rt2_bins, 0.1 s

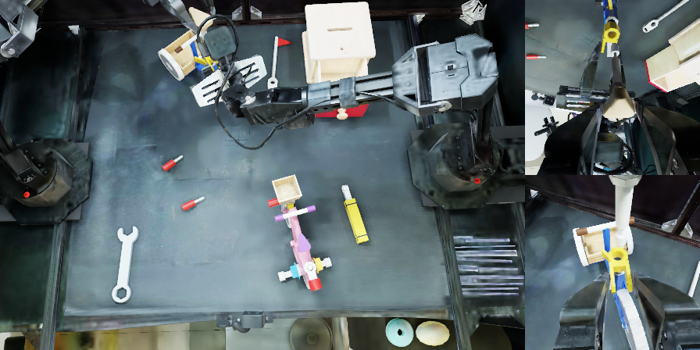R 203 65 154, 77 39 -51, 44 -90 -1, 21. L 225 74 267, -36 -34 -87, 68 -74 1, 33. Camera -290 -27 914, 30 0 -95, -3 -100 -1

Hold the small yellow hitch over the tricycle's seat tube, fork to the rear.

0 128 128 128 128 128 125 255 128 128 125 128 129 126 255
